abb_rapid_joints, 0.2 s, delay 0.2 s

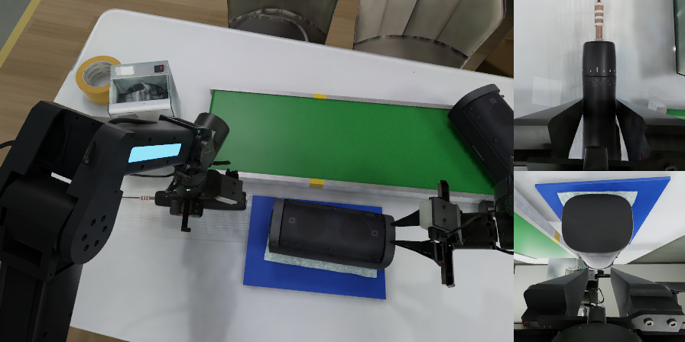R joints -21 133 71 -49 -51 -117, 330 -230 130, 6 81 -58, -100 7 0, 29. L joints -17 142 86 -37 -10 70, 388 166 42, -2 18 -98, 100 5 -1, 36. Camera 141 3 760, 41 3 -91, 9 -100 0
T_ROB_R: MoveAbsJ [-20.7,132.9,71.1,-49.3,-51.4,-117.3], vmax, fine, tool0;
T_ROB_R: g_MoveTo 29.3;
T_ROB_L: MoveAbsJ [-16.7,142.3,85.5,-37.0,-9.8,69.7], vmax, fine, tool0;
T_ROB_L: g_MoveTo 35.9;

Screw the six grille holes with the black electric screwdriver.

T_ROB_R: MoveAbsJ [-20.7,133.2,71.0,-50.6,-52.0,-116.9], vmax, fine, tool0;
T_ROB_R: g_MoveTo 30.0;
T_ROB_L: MoveAbsJ [-10.1,129.7,81.7,-37.7,2.9,70.1], vmax, fine, tool0;
T_ROB_L: g_MoveTo 0.0;
